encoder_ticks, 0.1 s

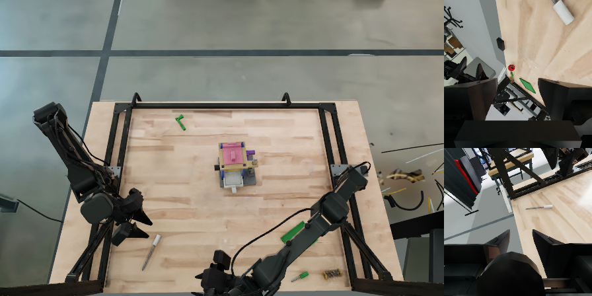R joints 40 144 130 -27 33 45, -344 95 147, 2 83 -55, 94 -20 -27, 39. L joints -55 44 22 -14 -22 -65, -183 260 147, -41 -73 -54, 77 4 -63, 51. Camera -302 28 1027, 42 -1 -91, 0 -100 1
2503,3686,3524,1741,2424,2560,39,1418,2551,2294,1892,1799,1312,51

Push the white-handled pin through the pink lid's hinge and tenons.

2503,3686,3524,1741,2424,2560,39,1494,2662,2347,1836,1912,1289,52
